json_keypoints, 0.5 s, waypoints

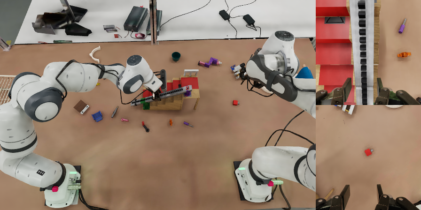R 403 -484 286, 0 0 -100, -61 -79 0, 51. L 432 -21 141, -2 -32 -95, -100 2 2, 49. Camera -157 -10 1206, 44 0 -90, -2 -100 -1
{"right": {"points": [403.2, -484.0, 406.5, 424.9, -456.0, 286.4, 381.1, -512.2, 286.5]}, "left": {"points": [434.6, 17.4, 254.7, 397.3, -20.3, 141.6, 466.4, -21.5, 140.3]}}

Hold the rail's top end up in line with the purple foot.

{"right": {"points": [403.3, -483.8, 406.4, 424.8, -456.1, 286.3, 381.4, -511.9, 286.5]}, "left": {"points": [436.7, -41.4, 281.0, 398.2, -78.0, 168.1, 467.0, -78.9, 165.9]}}
